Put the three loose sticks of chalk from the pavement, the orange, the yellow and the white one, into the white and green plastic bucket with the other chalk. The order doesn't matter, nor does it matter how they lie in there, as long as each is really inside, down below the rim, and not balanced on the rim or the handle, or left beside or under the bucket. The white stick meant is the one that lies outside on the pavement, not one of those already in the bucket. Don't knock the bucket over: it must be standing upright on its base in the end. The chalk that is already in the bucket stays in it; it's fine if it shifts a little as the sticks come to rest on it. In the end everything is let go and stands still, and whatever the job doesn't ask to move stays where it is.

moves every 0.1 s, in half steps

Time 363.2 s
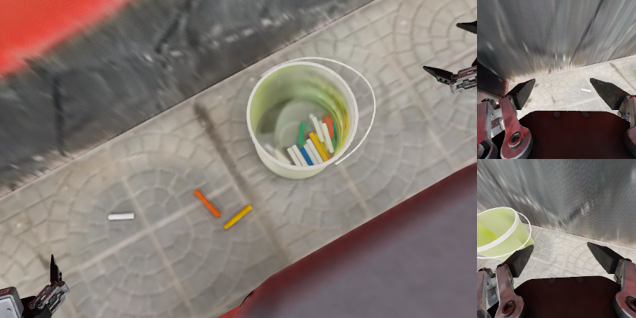C579 R584747351436559549563503578102e635668229 L411745257477557579596502526102e471660129

R484500484500500500460
R466498470501498498460
R438496442501490494460
R422490426502484492460
R406482408504472484466
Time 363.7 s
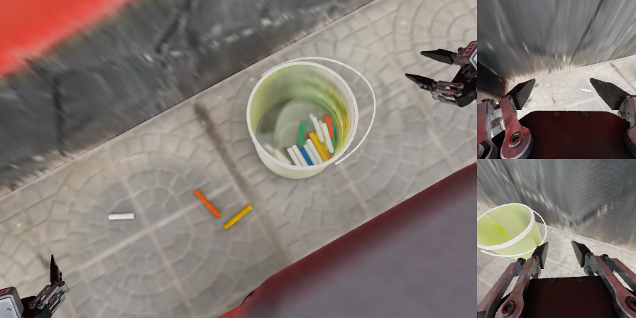C579 R572747339436562545556498583042e635665223 L411745257477557579596502526102e471660129

R403480402506464476478
R399474400509458475492
R399474397510454473500
R400478396508454473500
R397480396507454474500
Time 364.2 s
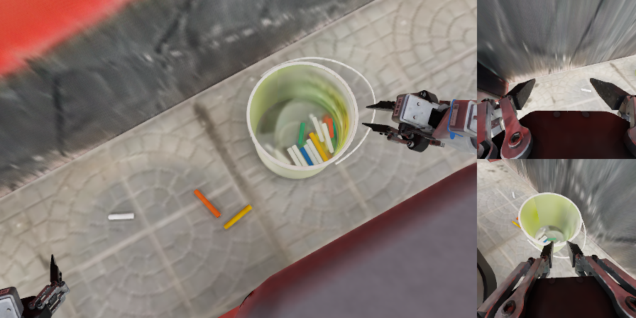C579 R550743314441576527519481596028e641656225 L411745257477557579596502526102e471660129

R399488397507454474500
R398494399509454475500
R400502412507458479500
R405510419506462481500
R418522433505464482500e462584570
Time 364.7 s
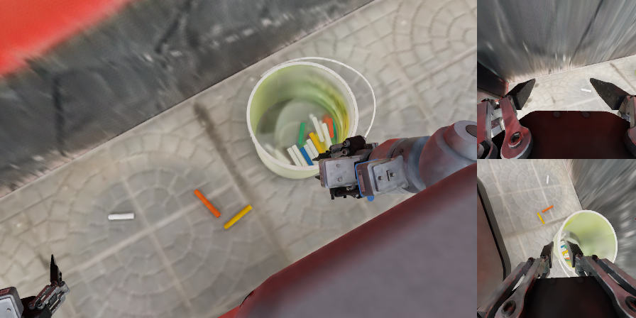C579 R529746293454588513478475594028e643663245 L411745257477557579596502526102e471660129

R422528438504466484500e444592549
R427546449504470484500
R430558453505468482500
R434584462506466481500e405592533
R430602465504464480500e391590509
